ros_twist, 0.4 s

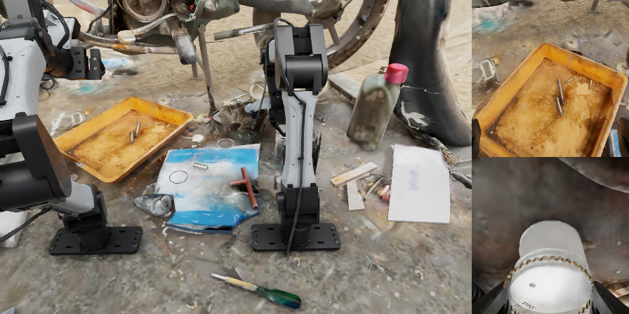R 380 -250 55, -1 -21 -98, 99 -14 3, 55. L 278 272 304, 82 -2 -57, -1 -100 1, 98. Camera -448 -93 636, 76 0 -65, -1 -100 -1

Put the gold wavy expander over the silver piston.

right_twist: {linear: {x: -0.002, y: -0.010, z: -0.005}, angular: {x: 0.08, y: -0.01, z: 0.00}}
right_gripper: {position: 0.050}
left_twist: {linear: {x: 0.000, y: 0.000, z: 0.000}, angular: {x: 0.00, y: 0.00, z: 0.00}}
left_gripper: {position: 0.098}
